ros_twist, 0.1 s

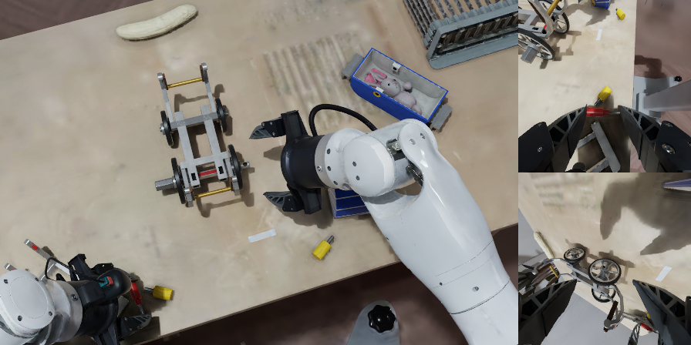R 523 -72 95, 42 50 -76, -87 -1 -49, 86. L 386 160 46, 11 -49 -86, -98 -20 0, 51. Camera 175 26 1003, 35 -9 -93, -26 -97 0

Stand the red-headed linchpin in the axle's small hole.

right_twist: {linear: {x: 0.000, y: 0.000, z: 0.000}, angular: {x: 0.00, y: 0.00, z: 0.00}}
right_gripper: {position: 0.086}
left_twist: {linear: {x: 0.017, y: -0.003, z: 0.018}, angular: {x: 0.00, y: -0.02, z: -0.04}}
left_gripper: {position: 0.037}
